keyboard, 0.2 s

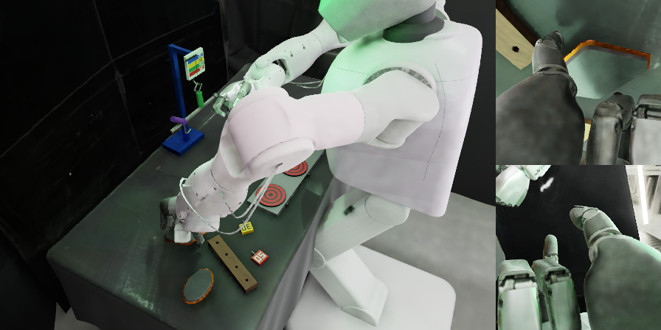R -63 625 907, -6 -10 -99, 77 -64 2, 31, tips -45 -76 199, -43 -115 198, -24 -79 95, -4 -82 90, 15 -87 80. L -186 831 621, -19 96 -19, -71 0 71, 92, tips -60 47 196, -60 156 196, -25 78 98, -4 80 93, 15 85 83. Camera 870, -1 68 73, 100 2 0

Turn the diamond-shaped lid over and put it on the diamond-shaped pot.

R> d2 r8 w6 k6 l3 z3 L> z2
